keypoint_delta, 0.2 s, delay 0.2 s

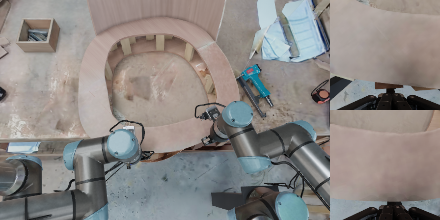R 213 856 188, 1 100 -2, 89 0 45, 0. L -98 865 113, 1 100 -1, 100 0 8, 0. Camera 999, 2 94 35, 100 -2 0

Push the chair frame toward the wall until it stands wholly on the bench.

R499497513499501501499501501 L499498513505499501496499500
